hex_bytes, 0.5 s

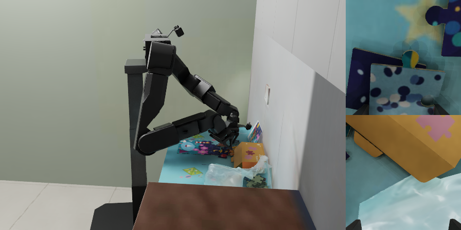R 249 670 1440, 43 87 25, 49 1 -87, 62. L 337 797 1760, 0 100 0, -8 0 -100, 45. Base. Camera 811, 0 34 94, 100 0 0

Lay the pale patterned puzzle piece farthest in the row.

80080080080080080061D77185E74F7C97BD7E297A800800800
